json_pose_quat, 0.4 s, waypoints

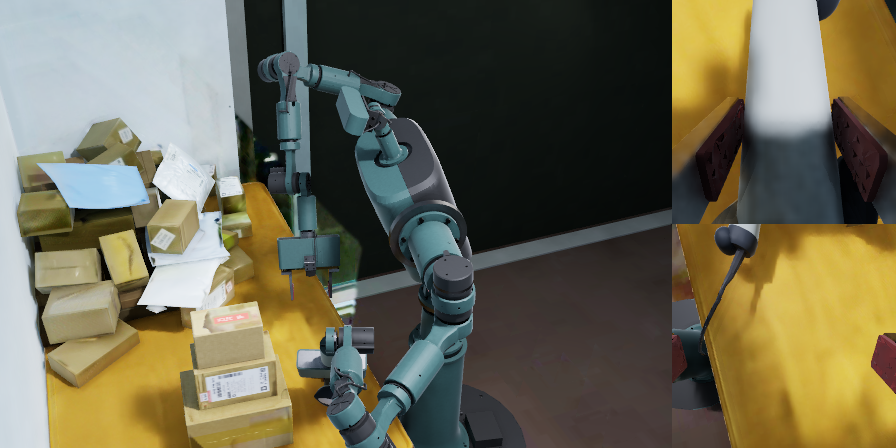R 396 5 158, 2 46 -89, 100 -5 -1, 86. L 369 202 59, -8 -47 -88, -98 18 0, 39. Base. Head 0 72. Camera 540 1434 1350, -12 -82 -56, -99 14 0
{"right": {"position": [0.396, 0.005, 0.158], "rotation": [0.165, -0.706, -0.668, -0.168], "gripper": 0.086}, "left": {"position": [0.369, 0.202, 0.059], "rotation": [0.189, 0.621, -0.744, 0.158], "gripper": 0.039}, "base": [0.000, 0.000, 0.000], "head": [0.000, 1.256]}

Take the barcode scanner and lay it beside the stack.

{"right": {"rotation": [0.165, -0.706, -0.669, -0.168]}, "left": {"position": [0.365, 0.209, 0.055], "rotation": [0.191, 0.624, -0.742, 0.153], "gripper": 0.000}, "base": [0.000, 0.000, 0.001]}
